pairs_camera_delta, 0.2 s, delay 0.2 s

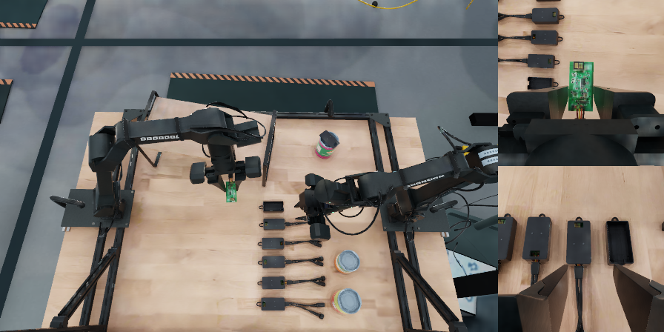R 148 138 953, -64 33 69, -1 -91 42, 33. L -51 62 894, 14 71 69, -99 11 9, 29. Camera 1027, 1 -42 -91

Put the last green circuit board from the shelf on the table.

R: grip=-1 | L: position x=-25 y=+95 z=+15 rotation rx=-1.5 ry=+14.2 rz=+31.5 grip=-29
